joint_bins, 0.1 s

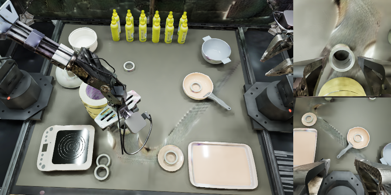R joints 2 -62 40 -2 82 1, -3 -323 267, -2 51 -86, 100 4 0, 43. L joints -14 13 21 -8 49 38, -108 78 55, -16 -14 -98, -72 70 2, 54. Camera -368 2 730, 48 0 -88, 4 -100 2

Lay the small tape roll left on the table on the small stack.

128 128 128 128 128 128 201 132 122 122 129 137 126 255
